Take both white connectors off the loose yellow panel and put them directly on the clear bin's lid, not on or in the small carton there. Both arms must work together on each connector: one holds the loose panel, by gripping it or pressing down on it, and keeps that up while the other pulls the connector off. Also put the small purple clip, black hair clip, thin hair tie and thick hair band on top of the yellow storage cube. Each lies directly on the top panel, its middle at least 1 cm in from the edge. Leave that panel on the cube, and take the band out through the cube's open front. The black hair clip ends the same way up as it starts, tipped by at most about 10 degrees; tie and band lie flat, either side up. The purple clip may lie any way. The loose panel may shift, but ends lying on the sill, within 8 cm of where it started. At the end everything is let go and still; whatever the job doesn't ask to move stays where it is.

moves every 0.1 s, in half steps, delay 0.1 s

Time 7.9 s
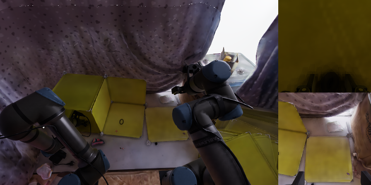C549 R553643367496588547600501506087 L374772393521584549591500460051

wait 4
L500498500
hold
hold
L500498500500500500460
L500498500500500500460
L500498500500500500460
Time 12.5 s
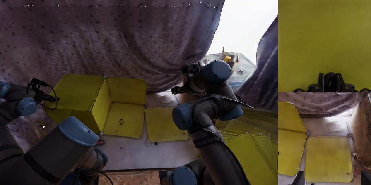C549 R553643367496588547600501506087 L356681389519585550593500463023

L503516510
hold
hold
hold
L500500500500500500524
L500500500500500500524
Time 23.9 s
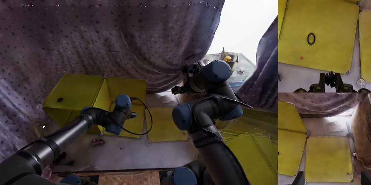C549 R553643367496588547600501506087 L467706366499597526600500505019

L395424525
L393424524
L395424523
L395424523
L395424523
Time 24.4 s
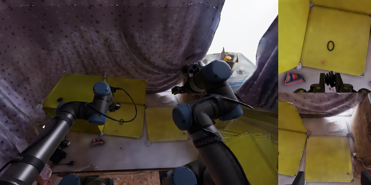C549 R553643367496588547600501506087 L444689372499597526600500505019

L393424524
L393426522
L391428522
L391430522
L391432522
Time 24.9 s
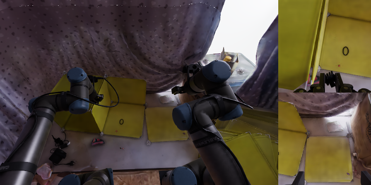C549 R553643367496588547600501506087 L419672377499597526600500505019

L393434522
L415448516
L435458513
L466480508
L484492505
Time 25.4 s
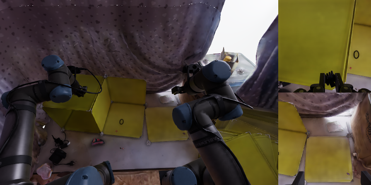C549 R553643367496588547600501506087 L401660380499596526600500505019

hold
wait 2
L469528512
L403590527
L345648532
L357640517
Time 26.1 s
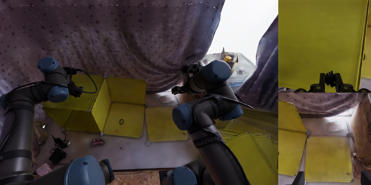C549 R553643367496588547600501506087 L387674384499596526600500505019

L424576504
L480522499
hold
hold
hold
L500500500500502500519
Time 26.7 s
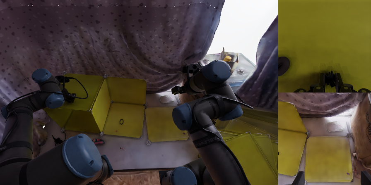C549 R553643367496588547600501506087 L377683385499597526600500505019

L500500500500502500519
L500498500500502500519
L500498500500500500509
L498476500
L498452500
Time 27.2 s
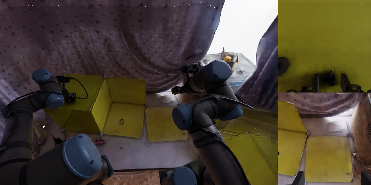C549 R553643367496588547600501506087 L377683385499597526600500505038

L466428500500512500500
L436422497500524500500
L402424495500538500462
L398428493500540500462
L394434494500542500464
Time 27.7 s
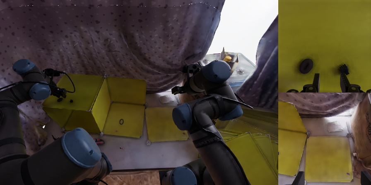C549 R553643367496588547600501506087 L363667384504597525599500485019

L398434495500540500481
L416448496500534500500
L434458497500526502500
L466478498500512502500
L484488499
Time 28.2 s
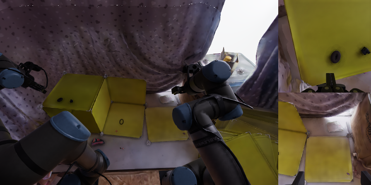C549 R553643367496588547600501506087 L346656383510597524593500462000

hold
hold
R500508506500498498500
R501530524496494494500
R504566548491490488500
R512604569487484481500
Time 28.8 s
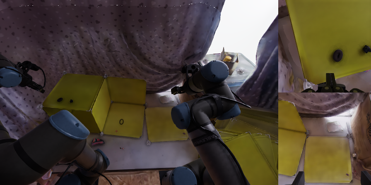C549 R553648371498589545600498509087 L346656383509597524593500463000

R518642581483478477500
R530674585479472473500
R544704576473470473500
R557728559469466474500
R570744534467464476500
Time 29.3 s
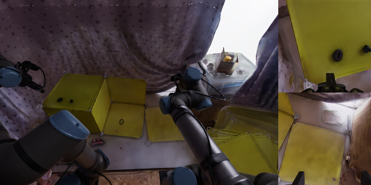C549 R560688388508595529593483532087 L346656383509597524593500462000

R578750506465462478500
R583748476463462482500
R583736450463462486500
R578718426463462490500
R572692412468466492500
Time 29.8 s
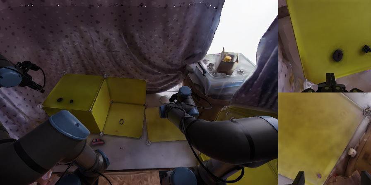C549 R578742382516599506576484563087 L346656383509597524593500462000

R561662407470470496500
R550628413476476499500
R536592430480482501500
R522556455488488501500
R509524480494494498500
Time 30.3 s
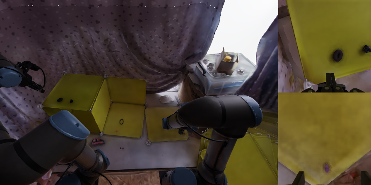C549 R588769365517598491563496577087 L346656383509597524593500462000

R502506494
hold
hold
hold
hold
R502502498500502500460
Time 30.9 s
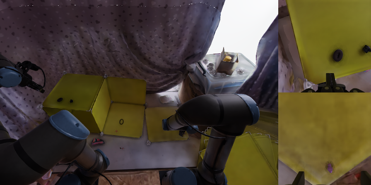C549 R588770365518598490563496578087 L346656383509597524593500462000

R502504496500502502460
R502506496500500502460
R500506496500500502462
R502506498500500500478
R502506498500500500484
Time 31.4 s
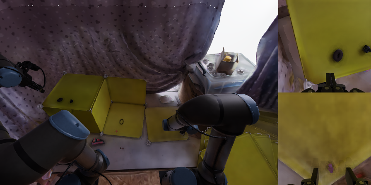C549 R589771364517598490563497578033 L346656383509597524593500462000

R502506498
R502506498
R502506498
R502506498
R500506498
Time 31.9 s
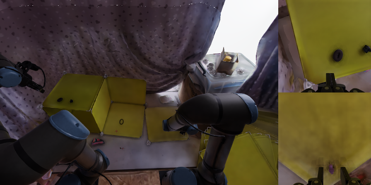C549 R589772364517598490563497578030 L346656383509597524593500462000

R500506498
R500506498
R500504498
R500504500
R500506500
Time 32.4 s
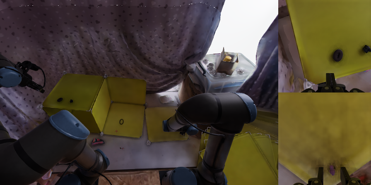C549 R589773363517598490563497578030 L346656383509597524593500462000

R502506500
R500506502
R500506500
R500506500
R500504502
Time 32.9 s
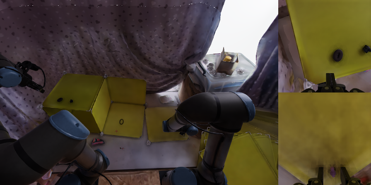C549 R589774363517598490563497578030 L346656383509597524593500462000

R500504500
hold
R500502502
R500504500
R500504500
R500500500
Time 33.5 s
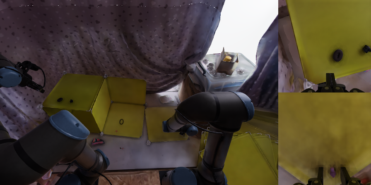C549 R589775363517598490563496578031 L346656383509597524593500462000

R500500500
R500498500
R500496500
R500494500
R500496502
hold
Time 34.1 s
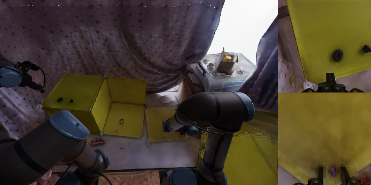C549 R589774363517598490563497578030 L346656383509597524593500462000

hold
R498498502
R496498504
R496498504
R496500504500500500470
R498500502500500500470
R498500502500500500471
R500500500500500500488
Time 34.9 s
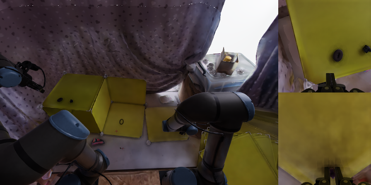C549 R589774364517598490563497578008 L346656383509597524593500462000

R500500500500500500492
R500500500500500500492
R490478503500500500492
R480458503
R448434509
R427426512
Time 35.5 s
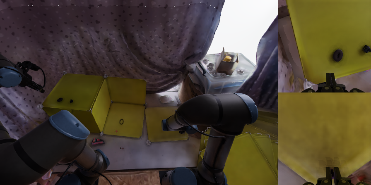C549 R585768365518598490563497578008 L346656383509597524593500462000

R401424517
R395428517
R389430520
R391430520
R391430520
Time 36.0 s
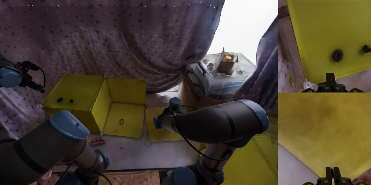C549 R561752368518598490563497578008 L346656383509597524593500462000

R391430520
R391430518
R391430520
R391430518
R389430520
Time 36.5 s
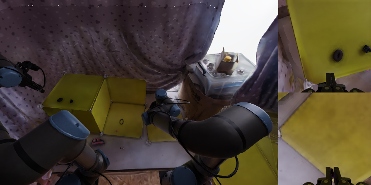C549 R537736373518598490563497578008 L346656383509597524593500462000

R389430518
R389430518
R391430516
R391430514
R390432512
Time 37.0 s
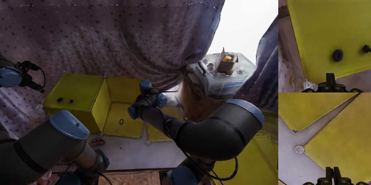C549 R512720376518598490563497578008 L346656383509597524593500462000

R388432510
R390432508
R390432508
R390432506
R388432506
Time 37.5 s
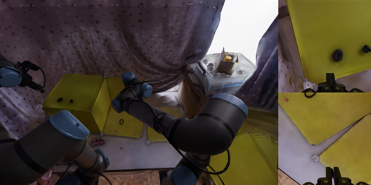C549 R487704378518598490563497578008 L346656383509597524593500462000

R388432506
R390434506
R390434506
R390434506
R388432506
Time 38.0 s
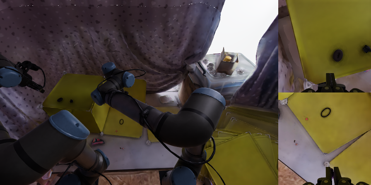C549 R461689380518598490563497578008 L346656383509597524593500462000

R390432506
R388432506
R388434506
R388434506
R390434506
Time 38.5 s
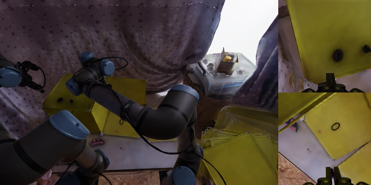C549 R436673381518598490563497578008 L346656383509597524593500462000

R392434508
R394436510
R414450508
R432462508
R466482502
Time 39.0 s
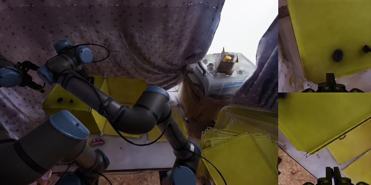C549 R415660383518598490563496578008 L346656383509597524593500462000

R484492501
hold
hold
hold
R470548506
R420638510
